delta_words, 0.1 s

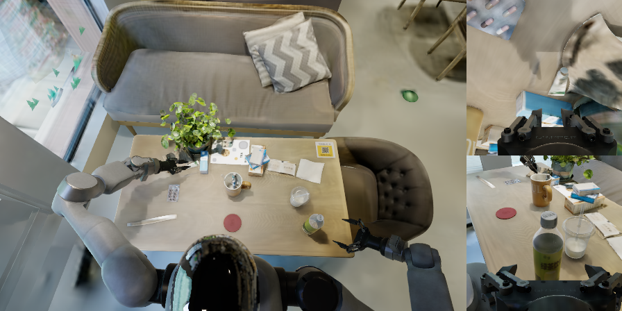R 415 1112 196, -69 58 43, 53 -1 85, 99. L -260 1235 554, 68 65 34, -47 2 88, 29. Camera 1296, -2 90 44, 100 2 0

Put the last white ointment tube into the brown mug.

R right 0 open 1 L left 8 down 5 away 4 cw 2 open 1
